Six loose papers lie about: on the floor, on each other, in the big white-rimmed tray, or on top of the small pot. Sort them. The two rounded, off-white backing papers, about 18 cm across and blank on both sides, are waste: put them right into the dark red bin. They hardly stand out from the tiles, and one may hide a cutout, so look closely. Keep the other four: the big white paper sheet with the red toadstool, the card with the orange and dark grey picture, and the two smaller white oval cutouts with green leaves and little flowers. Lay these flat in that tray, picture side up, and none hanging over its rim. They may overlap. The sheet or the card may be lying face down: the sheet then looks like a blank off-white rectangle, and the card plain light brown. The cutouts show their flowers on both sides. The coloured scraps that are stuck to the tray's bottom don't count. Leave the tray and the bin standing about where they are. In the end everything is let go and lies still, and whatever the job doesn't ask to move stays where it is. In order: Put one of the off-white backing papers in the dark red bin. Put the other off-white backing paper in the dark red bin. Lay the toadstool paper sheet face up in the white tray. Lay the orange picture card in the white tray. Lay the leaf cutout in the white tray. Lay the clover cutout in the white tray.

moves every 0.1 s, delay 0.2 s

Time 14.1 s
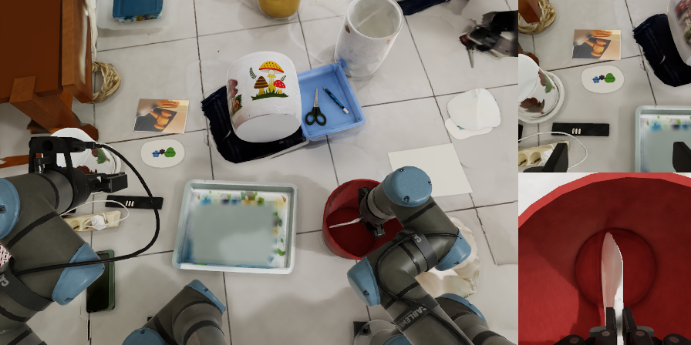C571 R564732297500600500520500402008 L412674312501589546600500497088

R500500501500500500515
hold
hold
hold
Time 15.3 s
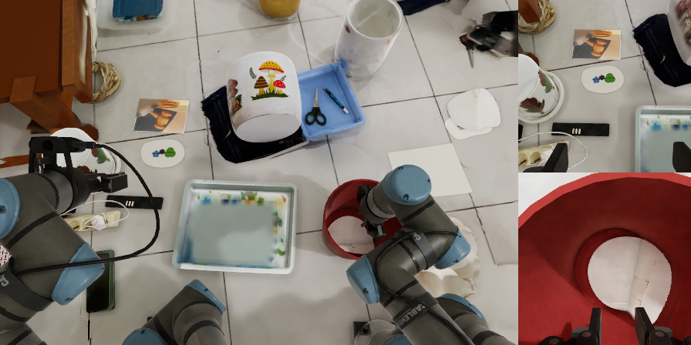C571 R564732297500600499520499402032 L412674312501589546600500497088

R500481500
R502458502
R504443504501498500500
R522451523501492500500
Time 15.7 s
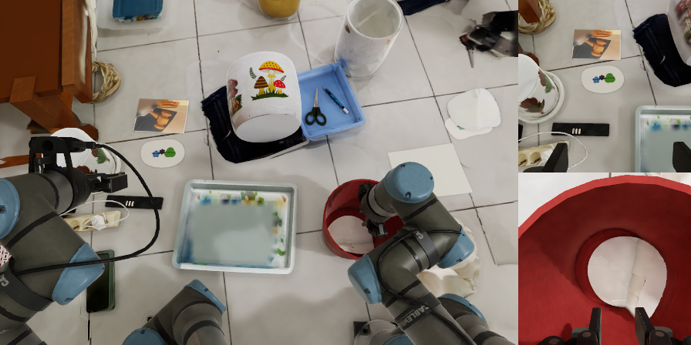C571 R564727297500600499520499402032 L412674312501589546600500497088

R539474539500486500500
R553497553499483500500
R553502554500482500500
R554509554500482500500
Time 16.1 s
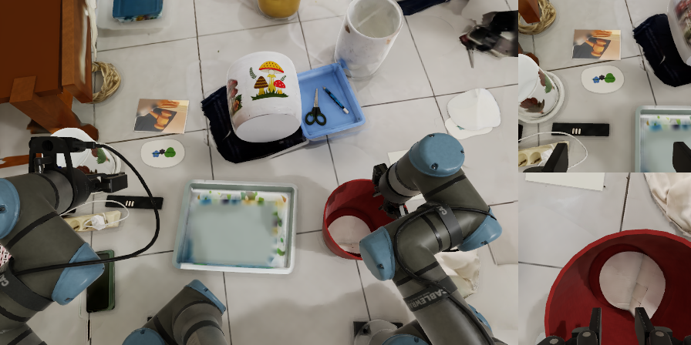C571 R573713307500600500531499405032 L412674312501589546600500497088

R553511554500482500500
R553516553500482500500
R552519553500482501500
R551523551500482501500
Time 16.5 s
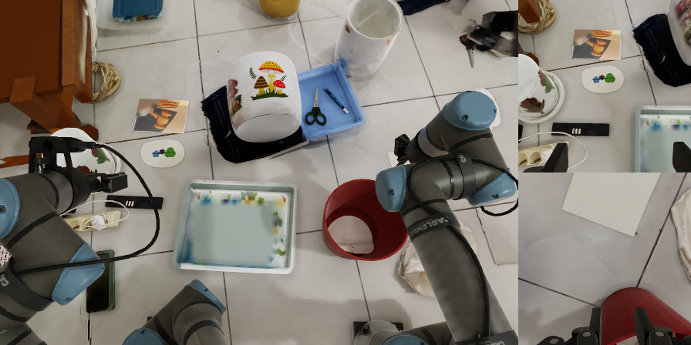C571 R591716327501600499552499414032 L412674312501589546600500497088

R551525552500482500500
R550526551500482500500
R551526552500482500500
R551526551500482500500
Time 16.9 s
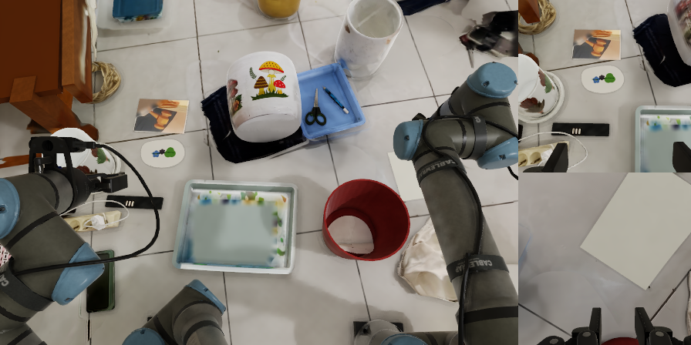C571 R610724347500600499570500428032 L412674312501589546600500497088

R551526551500482500500
R551526551500482500500
R551526552500482500500
R551527551500482500500
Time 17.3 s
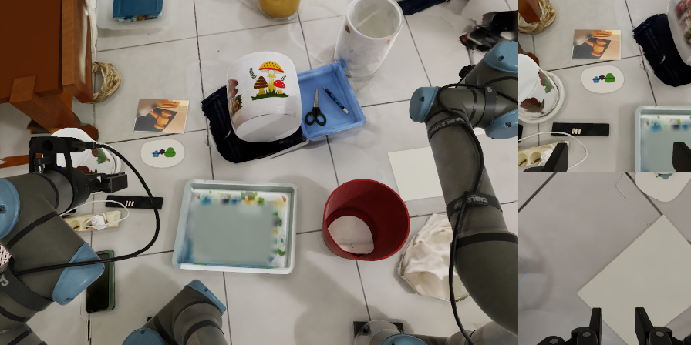C571 R628733366500600500584500446032 L412674312501589546600500497088

R551527551500482500500
R551526550500482500500
R551527551500482500500
R550528550500482500500
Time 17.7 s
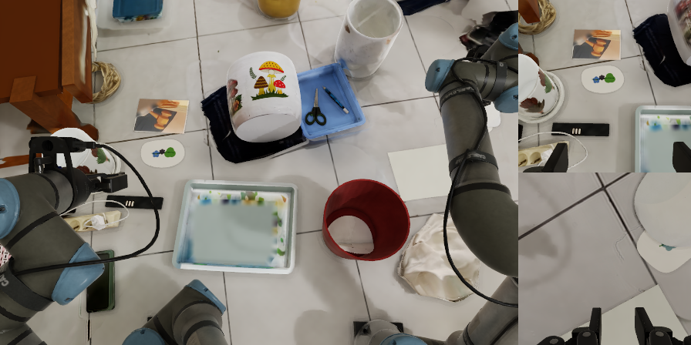C571 R645742386500600500594500467032 L412674312501589546600500497088

R549530550499482500500
R534541533499488500500
R519549519500493500500
R504544503
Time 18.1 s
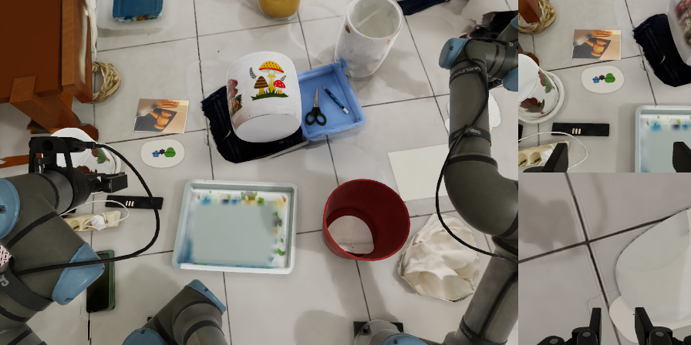C571 R663752404500600500599500488032 L412674312501589546600500497088

R502531502
R500515499
R500508500
R499502499
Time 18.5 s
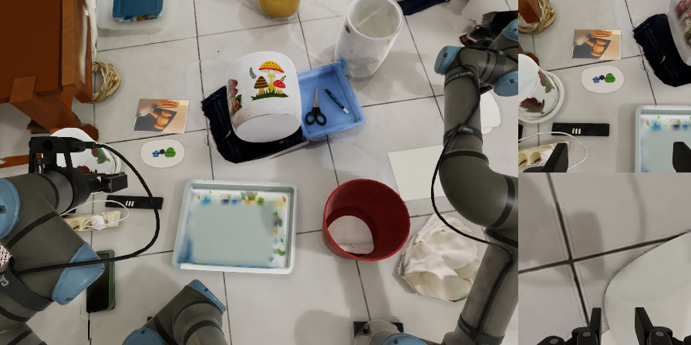C571 R666765407500600500600500492032 L412674312501589546600500497088

hold
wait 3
R497507497
R495513493500498500500
R495520492
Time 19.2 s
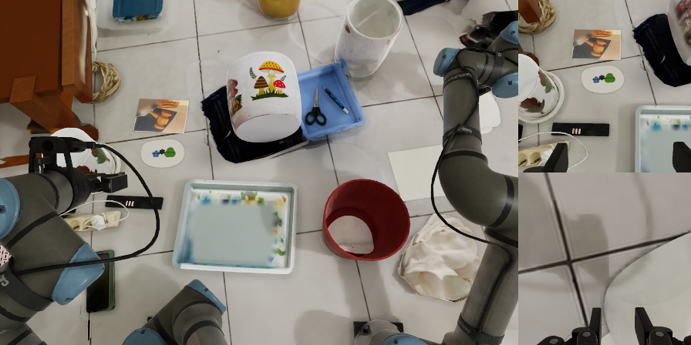C571 R666767407500600500600500492032 L412674312501589546600500497088

R496520495
R498519498
R498516499
R499512500
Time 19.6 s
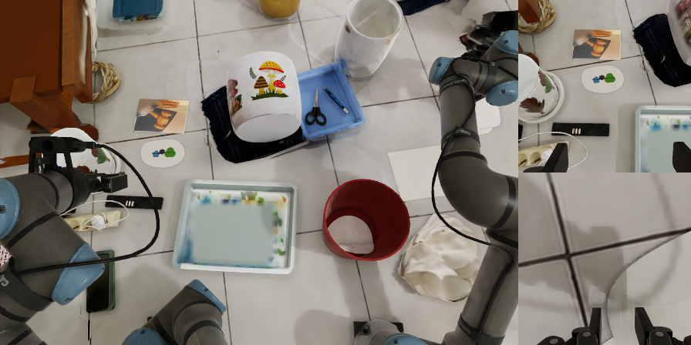C571 R664774404500600500600500494032 L412674312501589546600500497088

R499509500
R499505500
R499503500
R499502500
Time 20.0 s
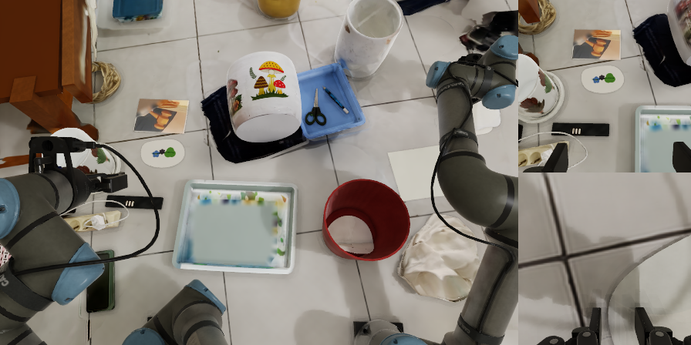C571 R664777404500600500600500494032 L412674312501589546600500497088

R499502500
hold
hold
hold
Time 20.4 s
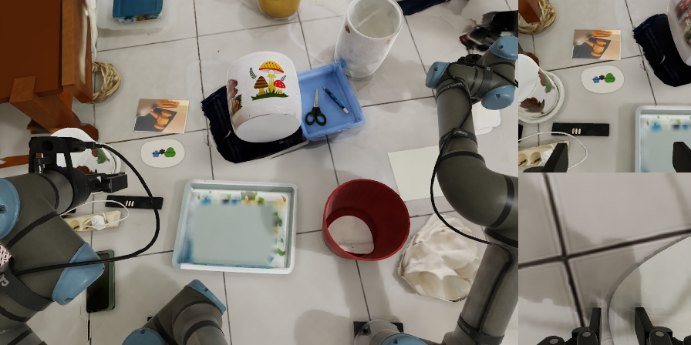C571 R664778404500600500600500494032 L412674312501589546600500497088

R500500500500499500468
R500500500500499500468
R500500500500499500468
R500500500500500500482
R500500500500500500492
